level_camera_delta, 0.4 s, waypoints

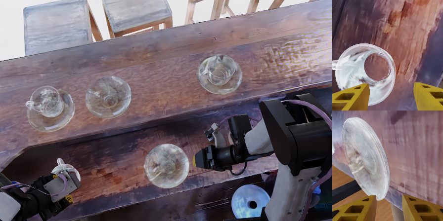R 103 890 169, -72 69 -7, 69 73 3, 26. L -299 842 82, 25 91 34, 57 15 -81, 46. Camera 940, 0 93 36, 100 0 0

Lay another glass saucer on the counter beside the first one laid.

R477515502502499502501 L500500500500500500501
